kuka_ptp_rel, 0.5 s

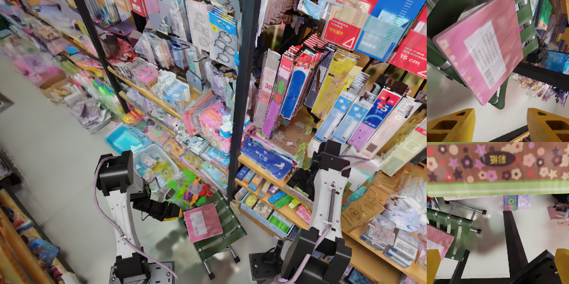R joints -28 69 57 -72 3 19, 176 -333 138, 7 -9 -99, -73 -68 1, 94. L joints 6 144 55 -21 47 26, 242 137 -142, -16 -75 -64, -11 -63 77, 41. Camera -121 -16 956, 55 -2 -84, -8 -100 -3

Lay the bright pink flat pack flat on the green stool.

END
